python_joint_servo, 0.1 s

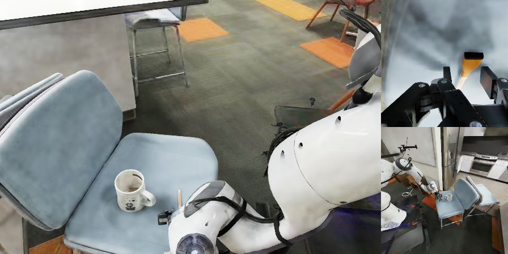R joints 60 67 -32 -108 -14 148 131, 512 115 17, 13 -65 -75, 98 19 0, 40. Camera 480 529 749, 3 -74 -67, -100 -8 4
arm.servo_j([1.047, 1.162, -0.558, -1.889, -0.236, 2.582, 2.281])
arm.gripper.move(0.040)

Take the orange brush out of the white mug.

arm.servo_j([1.066, 1.124, -0.575, -1.942, -0.263, 2.628, 2.263])
